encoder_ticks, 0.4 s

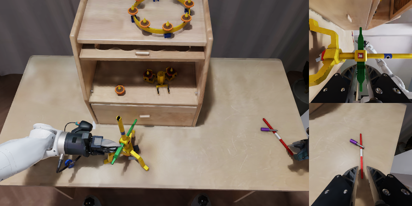R joints -16 -10 -24 -63 66 10 37, 410 -548 38, 46 20 -86, 43 -90 2, 20. L joints 34 -44 11 -64 -109 45 -70, 370 72 131, -8 -100 -1, 1 -1 100, 20. Camera 94 -45 861, 52 -1 -85, -1 -100 0
1871,1937,1780,1333,2802,2162,2473,20,2434,1551,2173,1321,810,2557,1250,20

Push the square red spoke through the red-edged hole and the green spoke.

1848,1903,1774,1365,2823,2146,2464,20,2434,1551,2173,1321,810,2557,1250,0
